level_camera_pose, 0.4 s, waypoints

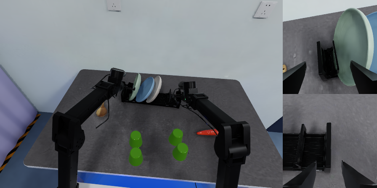R 275 665 616, 7 68 73, 99 0 -10, 37. L -95 602 645, 17 61 78, 97 6 -25, 66. Camera 798, 2 72 69, 100 -2 0
R569666404507568573599500490037 L476650411517561578597506475066

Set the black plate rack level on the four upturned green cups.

R569667404508569572599500489036 L465667415507569572599501490066
